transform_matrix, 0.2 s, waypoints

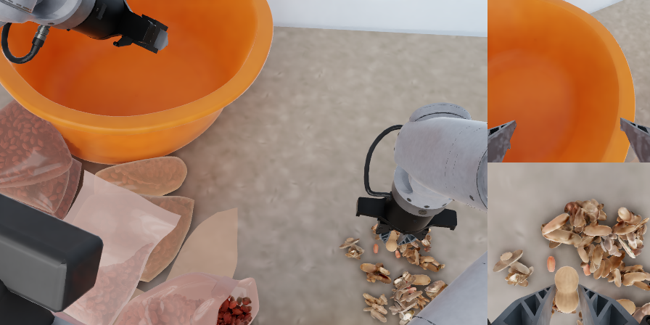R 451 -224 52, 0 0 -100, 25 -97 0, 17. L 459 196 319, 58 -8 -81, -14 -99 0, 83. Camera 1 -166 856, 51 23 -83, 41 -91 0
right matrix: 0.967 0.254 -0.004 0.451 0.254 -0.967 -0.002 -0.224 -0.005 0.001 -1.000 0.052; gripper: 0.017
left matrix: 0.806 -0.137 0.576 0.459 -0.112 -0.991 -0.079 0.196 0.581 -0.001 -0.814 0.319; gripper: 0.083

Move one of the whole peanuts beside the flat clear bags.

right matrix: 0.965 0.263 -0.003 0.452 0.263 -0.965 -0.002 -0.221 -0.003 0.001 -1.000 0.052; gripper: 0.012
